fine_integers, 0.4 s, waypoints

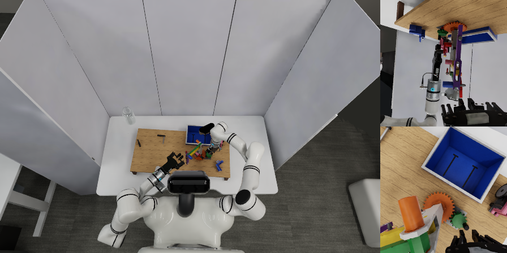R 394 -159 172, 2 1 -100, 49 -87 0, 20. L 306 42 316, 69 -72 -2, 72 69 -11, 14. Camera -162 13 1510, 48 -2 -87, -1 -100 2
39353,-15928,17217,-30333,-7970,-424,2010,30577,4194,31622,5598,15422,-7111,1391

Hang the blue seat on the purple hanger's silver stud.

39911,-15968,12743,-30701,-6713,62,1955,30572,4171,31631,5599,15416,-7111,1398
